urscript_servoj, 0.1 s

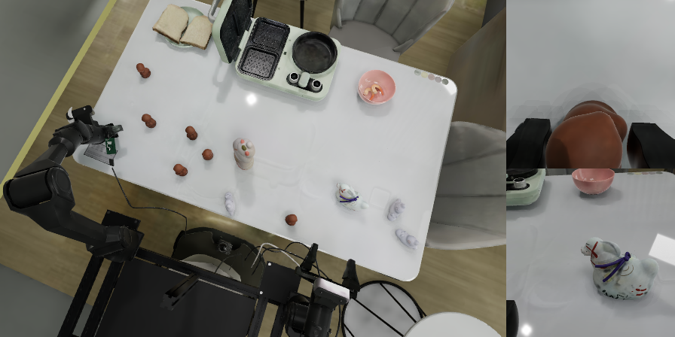R joints 5 7 -10 -14 25 17, 178 -295 199, 95 -2 -31, -2 -100 0, 83. L joints 38 107 -55 -7 24 6, 301 520 25, 26 20 -94, 62 -79 1, 37. Camera 177 -74 944, 20 7 -98, 34 -94 0
servoj([0.0918, 0.1176, -0.1744, -0.2438, 0.4373, 0.2922]) # right
rq_move(2) # right
servoj([0.6623, 1.8614, -0.9682, -0.1278, 0.4231, 0.0982]) # left
rq_move(142) # left

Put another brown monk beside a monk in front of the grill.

rq_move(0) # right
servoj([0.6579, 1.8180, -0.9896, -0.0981, 0.4756, 0.0709]) # left
rq_move(255) # left
